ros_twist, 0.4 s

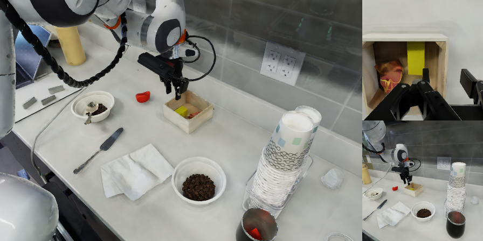R 610 222 88, 1 -1 -100, 3 100 -1, 48. Camera 76 -346 695, 51 51 -69, 70 -71 0

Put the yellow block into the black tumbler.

twist: {linear: {x: 0.018, y: -0.036, z: 0.015}, angular: {x: 0.01, y: 0.00, z: -0.02}}
gripper: {position: 0.048}
